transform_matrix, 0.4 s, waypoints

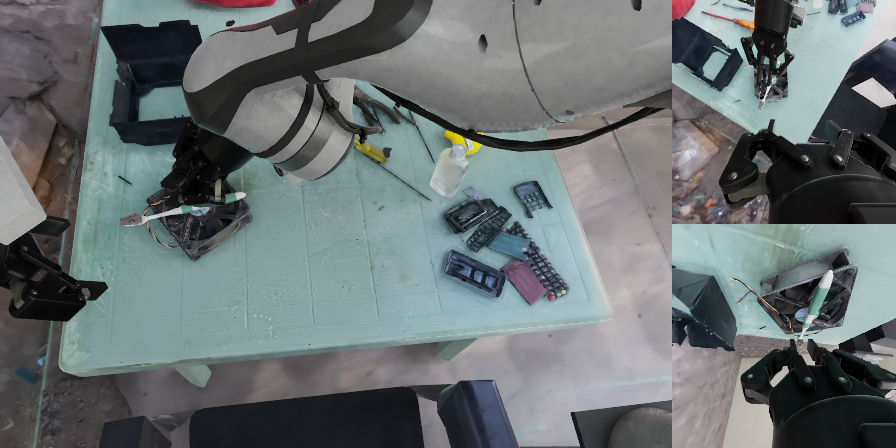R 433 165 84, -13 69 -71, -98 -20 -3, 29. L 292 233 195, 22 -37 -90, -86 -52 0, 89. Camera 76 5 705, 42 -10 -90, -11 -99 6
right matrix: 0.161 -0.979 -0.126 0.433 -0.690 -0.203 0.695 0.165 -0.705 -0.025 -0.708 0.084; gripper: 0.029
left matrix: 0.464 -0.857 0.225 0.292 -0.771 -0.516 -0.373 0.233 0.435 0.000 -0.900 0.195; gripper: 0.089

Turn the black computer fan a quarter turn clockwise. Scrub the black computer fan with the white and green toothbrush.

right matrix: 0.148 -0.978 -0.149 0.432 -0.706 -0.210 0.676 0.125 -0.692 0.005 -0.722 0.194; gripper: 0.082
